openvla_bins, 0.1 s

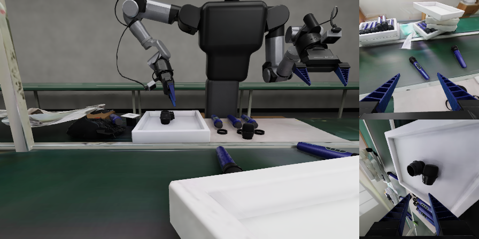R -26 -82 901, 22 88 -42, -2 43 90, 51. L 476 -119 610, -12 78 -61, -99 -4 14, 103. Camera 262, 0 -97 -26

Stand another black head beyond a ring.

126 128 129 129 130 128 127 128 128 128 128 128 128 255
